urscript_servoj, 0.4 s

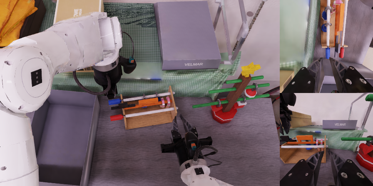R joints -96 -36 37 -128 37 -1 -50, 367 -113 -20, 94 17 -29, 18 -98 -1, 20. L joints -32 -85 67 -77 -89 29 -52, 443 98 18, -15 -4 -99, -97 -19 15, 25. Camera 24 3 876, 44 0 -90, 1 -100 0
servoj([-1.6834, -0.6271, 0.6495, -2.2300, 0.6431, -0.0122, -0.8761]) # right
rq_move(197) # right
servoj([-0.5614, -1.4891, 1.1721, -1.3426, -1.5486, 0.5058, -0.9099]) # left
rq_move(182) # left

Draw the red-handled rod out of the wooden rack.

servoj([-1.7661, -0.5290, 0.6442, -2.2397, 0.4095, -0.2870, -0.9342]) # right
rq_move(196) # right
servoj([-0.7824, -1.4107, 1.0689, -1.9139, -1.7844, 0.6039, -0.2162]) # left
rq_move(184) # left
